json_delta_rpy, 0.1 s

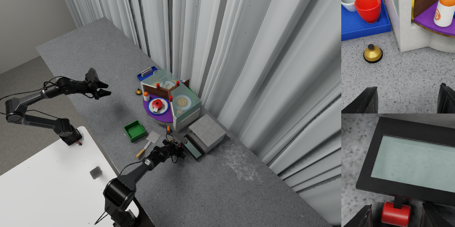R 434 -203 18, 62 12 -78, 18 -98 0, 35. L 294 243 208, 78 -20 -60, -25 -97 -1, 49. Camera 111 -516 1065, 34 41 -84, 77 -64 0

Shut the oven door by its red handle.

{"right": {"position": {"x": 0.1, "y": -0.5, "z": 0.0}, "rotation": {"roll": -0.2, "pitch": 0.2, "yaw": 0.2}, "grip": 0.15}, "left": {"grip": 0.50}}
